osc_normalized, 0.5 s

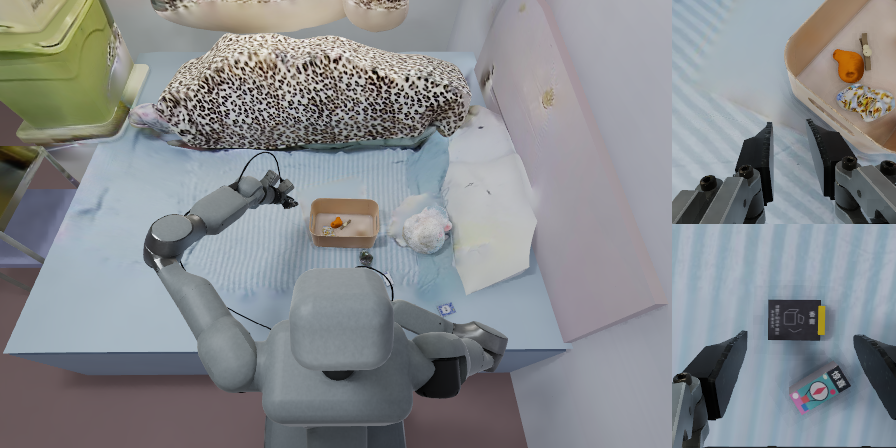R 326 -80 72, 31 5 -95, 16 -99 0, 70. L 683 163 190, 39 -40 -83, -72 -70 0, 22. Camera -133 11 1383, 51 -1 -86, 0 -100 1

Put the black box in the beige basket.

[0.080, 0.017, -0.290, 0.010, 0.003, -0.026, -0.19, 0.000, 0.000, 0.000, 0.000, 0.000, 0.000, 0.54]
